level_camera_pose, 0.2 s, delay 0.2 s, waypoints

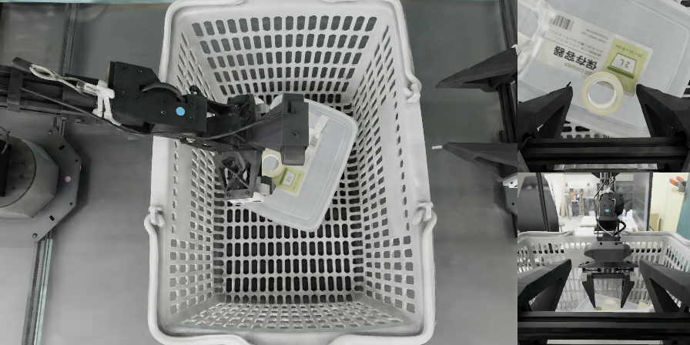R 191 468 190, -99 -14 1, 0 1 100, 63. L -21 683 201, 41 91 0, 0 0 -100, 64. Camera 790, -5 96 26, 100 5 0
R548617297401486501500501600063 L495671300541591500500500400064

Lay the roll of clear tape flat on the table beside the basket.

L495671301541591501500501400024
